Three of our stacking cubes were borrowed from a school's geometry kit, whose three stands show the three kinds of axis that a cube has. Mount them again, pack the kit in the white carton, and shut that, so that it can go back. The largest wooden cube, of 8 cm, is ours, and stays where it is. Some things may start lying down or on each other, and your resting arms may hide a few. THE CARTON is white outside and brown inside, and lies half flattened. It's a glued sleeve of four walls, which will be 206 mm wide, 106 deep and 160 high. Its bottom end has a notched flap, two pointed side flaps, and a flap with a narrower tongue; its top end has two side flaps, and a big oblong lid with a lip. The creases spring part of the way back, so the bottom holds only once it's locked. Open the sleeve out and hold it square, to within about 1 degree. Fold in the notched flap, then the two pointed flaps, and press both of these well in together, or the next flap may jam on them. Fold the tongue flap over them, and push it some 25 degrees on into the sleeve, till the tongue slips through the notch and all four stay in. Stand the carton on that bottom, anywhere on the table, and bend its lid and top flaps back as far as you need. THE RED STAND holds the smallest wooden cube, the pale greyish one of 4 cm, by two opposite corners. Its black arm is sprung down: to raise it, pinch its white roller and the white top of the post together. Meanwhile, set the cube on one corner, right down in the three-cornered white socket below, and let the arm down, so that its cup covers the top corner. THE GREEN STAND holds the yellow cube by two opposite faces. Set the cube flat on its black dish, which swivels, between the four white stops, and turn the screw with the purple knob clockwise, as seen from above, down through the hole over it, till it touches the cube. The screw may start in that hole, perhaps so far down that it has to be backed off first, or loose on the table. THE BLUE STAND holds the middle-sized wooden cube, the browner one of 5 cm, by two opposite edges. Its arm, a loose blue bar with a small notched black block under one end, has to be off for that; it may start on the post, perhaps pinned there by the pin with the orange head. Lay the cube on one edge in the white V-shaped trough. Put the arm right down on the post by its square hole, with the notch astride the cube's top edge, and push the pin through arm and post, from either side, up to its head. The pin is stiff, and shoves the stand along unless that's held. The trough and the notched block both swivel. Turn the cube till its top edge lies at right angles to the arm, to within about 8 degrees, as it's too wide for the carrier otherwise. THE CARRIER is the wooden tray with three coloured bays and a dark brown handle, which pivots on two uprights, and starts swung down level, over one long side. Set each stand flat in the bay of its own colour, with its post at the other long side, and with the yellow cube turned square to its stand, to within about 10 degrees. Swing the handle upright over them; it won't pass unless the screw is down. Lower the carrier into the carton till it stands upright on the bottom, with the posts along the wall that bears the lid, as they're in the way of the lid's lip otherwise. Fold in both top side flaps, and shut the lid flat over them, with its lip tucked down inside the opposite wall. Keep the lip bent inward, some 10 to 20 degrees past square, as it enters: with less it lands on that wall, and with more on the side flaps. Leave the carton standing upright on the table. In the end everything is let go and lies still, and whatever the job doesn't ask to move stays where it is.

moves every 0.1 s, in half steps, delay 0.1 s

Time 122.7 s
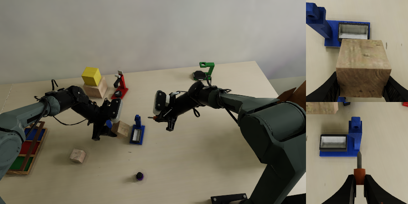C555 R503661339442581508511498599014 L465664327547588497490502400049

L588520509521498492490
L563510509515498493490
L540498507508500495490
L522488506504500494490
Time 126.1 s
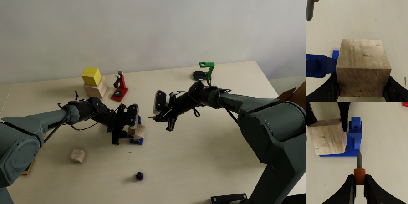C555 R503661339442581508511498599014 L478670329550586508493514401049

L497512490490502501490
L497514494484502503490
L498516496480504502490
L494520496478502504490
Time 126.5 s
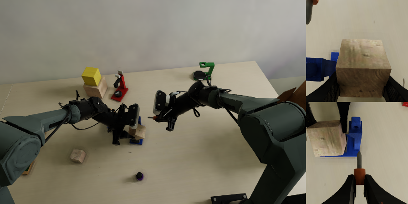C555 R503661339442581508511498599014 L479670329551586504491510401049

L490522495482500505490
L489524493486500505490
L487526493490500505490
L487526491492498505490
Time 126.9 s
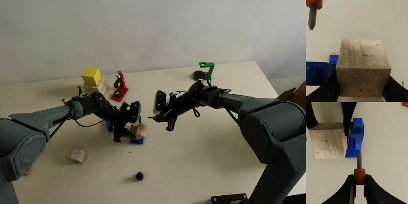C555 R503661339442581508511498599014 L480669330551586500490506401049

L485526491492498505490
L485526491492498505490
L485526491492498505490
L487524491492498505490
L487522491492498505490
L487522493492498505490
